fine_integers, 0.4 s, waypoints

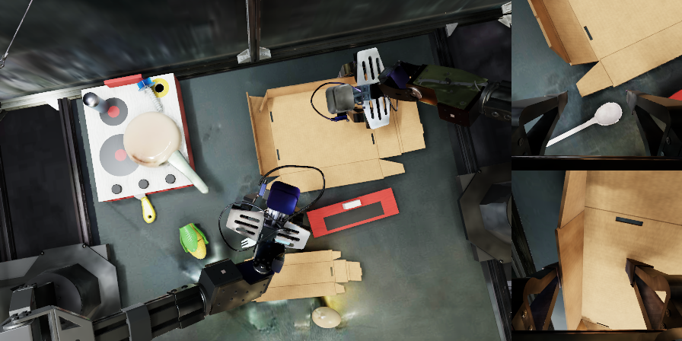R 316 -183 24, 25 29 -92, -96 -6 -28, 62. L 115 19 48, 51 -23 -83, -45 -89 -3, 63. Camera 131 54 767, 7 -2 -100, -19 -98 0
31596,-18267,2406,-20445,18375,21,6243,11499,1891,4813,28227,-6806,8771,6323

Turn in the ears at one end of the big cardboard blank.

30258,-19723,168,-21117,18852,81,6345,11541,2243,2535,28240,-6793,8751,6420
